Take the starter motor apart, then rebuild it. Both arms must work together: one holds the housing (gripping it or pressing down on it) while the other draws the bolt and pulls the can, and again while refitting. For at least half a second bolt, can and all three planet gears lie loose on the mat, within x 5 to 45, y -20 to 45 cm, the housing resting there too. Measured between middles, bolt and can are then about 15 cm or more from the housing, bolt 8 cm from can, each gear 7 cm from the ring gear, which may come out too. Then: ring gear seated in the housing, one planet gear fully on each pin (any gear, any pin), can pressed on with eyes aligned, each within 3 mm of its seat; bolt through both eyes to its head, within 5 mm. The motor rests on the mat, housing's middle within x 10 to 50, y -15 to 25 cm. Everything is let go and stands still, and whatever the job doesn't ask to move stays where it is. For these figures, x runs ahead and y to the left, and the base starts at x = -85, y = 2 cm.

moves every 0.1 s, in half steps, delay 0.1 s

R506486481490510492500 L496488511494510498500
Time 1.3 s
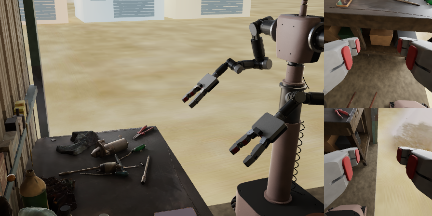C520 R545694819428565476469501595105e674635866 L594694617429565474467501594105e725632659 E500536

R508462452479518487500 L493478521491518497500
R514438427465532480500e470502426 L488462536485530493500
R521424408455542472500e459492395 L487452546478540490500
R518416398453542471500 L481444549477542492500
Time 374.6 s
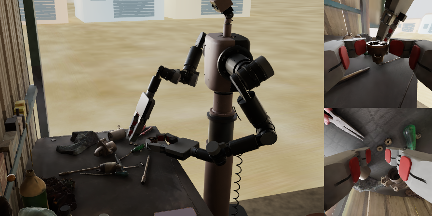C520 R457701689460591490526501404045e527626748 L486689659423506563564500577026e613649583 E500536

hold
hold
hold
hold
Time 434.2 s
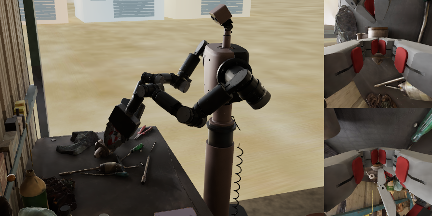C520 R438701669463577448581500442011e517637765 L431696653454582533568557453011e527628587 E500536

R511462563502502500516
R509460565500500500514
R508460567500500500515
R510466569500502500515
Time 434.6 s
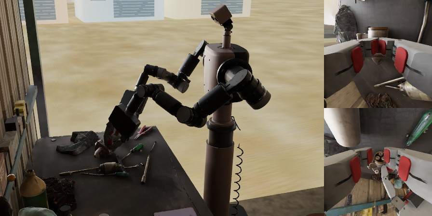C520 R440693681463577449581500441036e517639773 L431696653454582533568557453011e527628587 E500536

R508470569500504500518
R508482573504514494523
R509490577509524491526
R510492573511526493524
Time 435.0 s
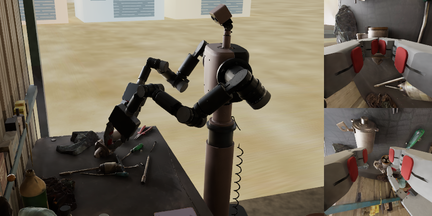C520 R443687698461580454576499435068e517639782 L431696653454582533568557453011e527628587 E500536

R508496569509524493519
R506498547506516495512
R504498528504510498507
R501500514
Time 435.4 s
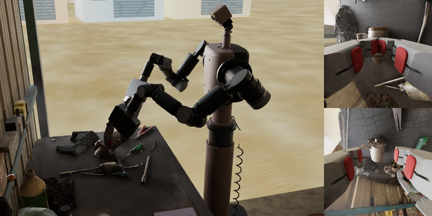C520 R445686711459584465565500424094e516638782 L431696653454582533568557453011e527628587 E500536

hold
hold
hold
hold
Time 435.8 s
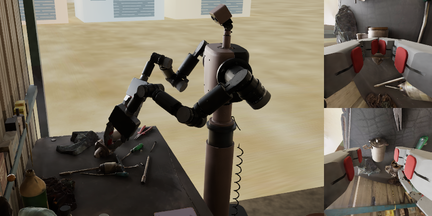C520 R445685712458584465564500423094e516639782 L431696653454582533568557453011e527628587 E500536

hold
R494510496
R491522491
R485536487
R479546482
R479548482
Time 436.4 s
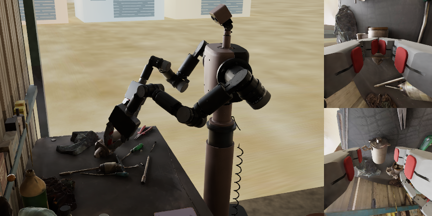C520 R442690711458584466564500423094e517640782 L431696653454582533568557453011e527628587 E500536

R481544484
R487536485
R489532485
R491526487
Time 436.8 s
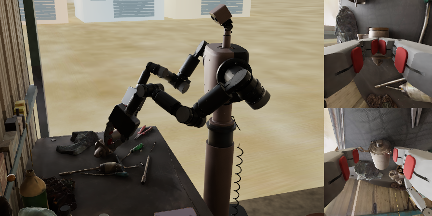C520 R437698710457584467563502423095e519641780 L430696654454582533567557452011e526628588 E500536

R500500500500500500500 B500500500
R500500500500500500500 B500500500
R499504482
R504500496
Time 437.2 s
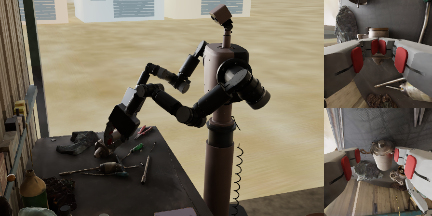C520 R436700709457584467563502422093e519641780 L430696654454582533567557453011e526628588 E500536

R506492500
R504492502
hold
hold
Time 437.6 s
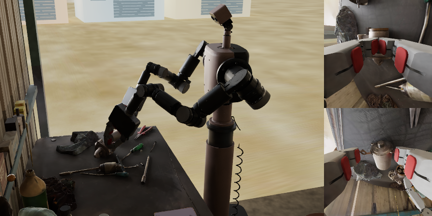C520 R438699709457584466563501423096e519641780 L430696654454582533567557452011e526628588 E500536

hold
hold
hold
hold
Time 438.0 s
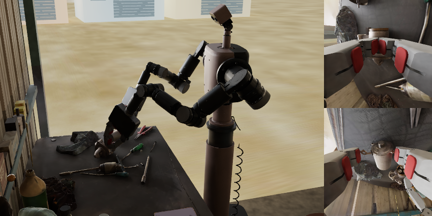C520 R438699709457584467563501423096e519641780 L430696654454582533567557452011e526628588 E500536

hold
hold
hold
hold
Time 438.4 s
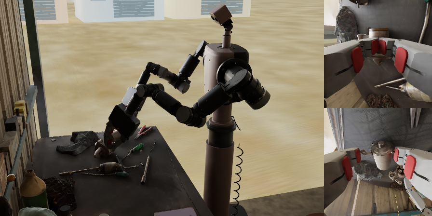C520 R438699709457584467563501423095e519641780 L430696654454582533567557452011e526628588 E500536

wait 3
R504488502
R510474505
R510468503498498500507
R506468498498496498507
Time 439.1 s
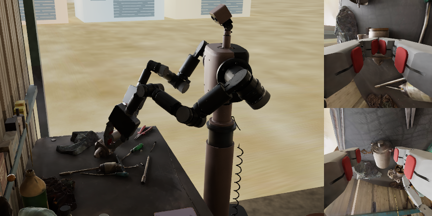C520 R439695709458584466564501423096e518640781 L430696654454582533567557452011e526628588 E500536

R501472488493486491500
R496472478487478487505
R486480477489486491505
R480490476494494496500
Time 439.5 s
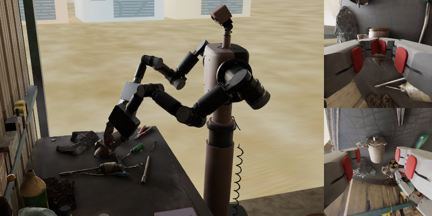C520 R440689706468584457571492430100e514634782 L430696654454582533567557452011e526628588 E500536

R485500481
R489500485
R494502494
hold
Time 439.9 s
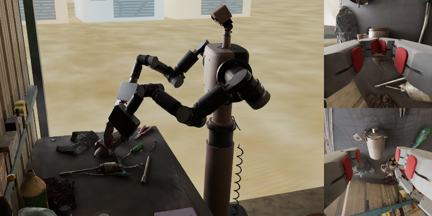C520 R437689703470584455572489432101e512630780 L430696654454582533567557453011e526628588 E500536

hold
hold
R498508498
R496516496
R493528493500498500500
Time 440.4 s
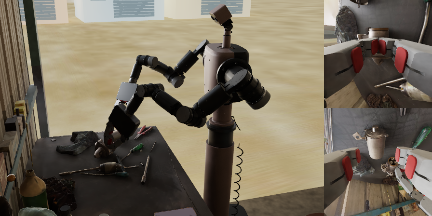C520 R436690702470584454573489432101e512630780 L430696653454582533567557453011e526628588 E500536

R491536491
R493534491500498500496
R495530492
R494528496
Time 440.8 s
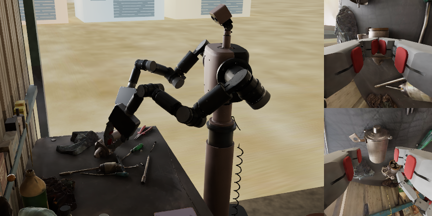C520 R434696701470584454574489433094e513632779 L430696654454582533567557453011e526628588 E500536

R496526496
R496524496
R498522496
R500514498500500500469
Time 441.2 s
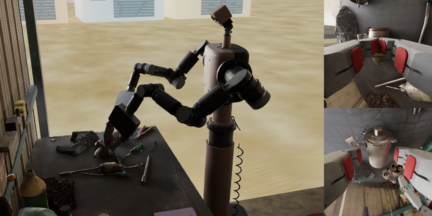C520 R433702700470584454574489433094e513633778 L430696654454582533567557453011e526628588 E500536

R500506500500500500469
R500502500500500500460
R498500500500500500460
R498500498500500500467
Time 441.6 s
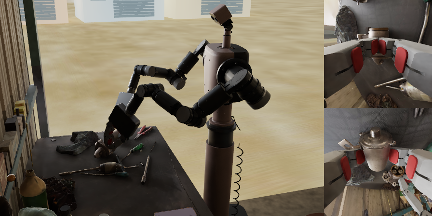C520 R434704700471584455574489433041e514634777 L430696653454582533567557453011e526628588 E500536

R500500498500500502476
R500502500500500500476
R500502500500500500476
hold
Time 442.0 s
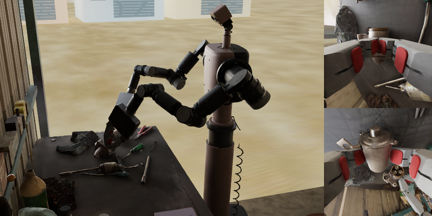C520 R434704700471584455573489433036e514634778 L430696653454582533567557453011e526628588 E500536

hold
hold
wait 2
R500490498
R500480498
